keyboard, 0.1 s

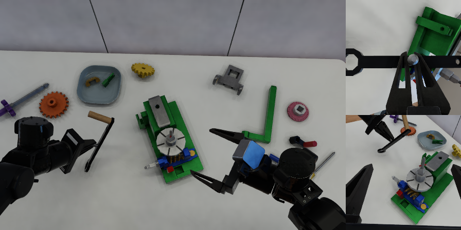R 69 634 173, -87 23 44, 46 0 89, 96. L -213 788 238, 52 71 47, 48 -70 53, 10. Camera 894, 0 93 38, 100 0 0

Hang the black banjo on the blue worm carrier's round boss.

L> d4 k2 q3 l2 x10
